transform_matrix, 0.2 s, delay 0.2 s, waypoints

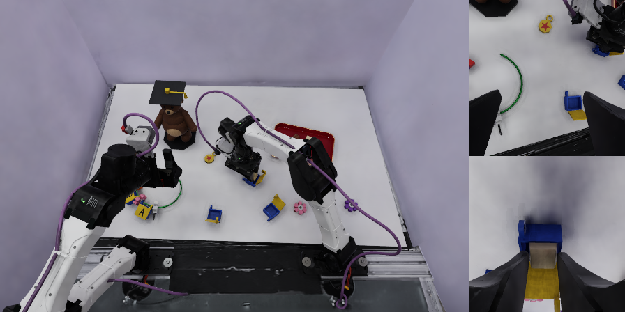R 298 -54 38, 0 -2 -100, 87 -49 0, 27. L 208 205 251, 77 -32 -54, -22 -94 24, 87. Camera -172 12 949, 52 0 -86, -1 -100 0
right matrix: 0.485 0.874 -0.005 0.298 0.874 -0.485 -0.015 -0.054 -0.016 0.003 -1.000 0.038; gripper: 0.027
left matrix: 0.592 -0.224 0.774 0.208 0.068 -0.944 -0.324 0.205 0.803 0.244 -0.543 0.251; gripper: 0.087

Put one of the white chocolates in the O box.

right matrix: 0.485 0.874 0.012 0.298 0.875 -0.485 -0.006 -0.051 0.000 0.013 -1.000 0.038; gripper: 0.057
left matrix: 0.591 -0.224 0.775 0.208 0.068 -0.944 -0.324 0.205 0.804 0.244 -0.543 0.251
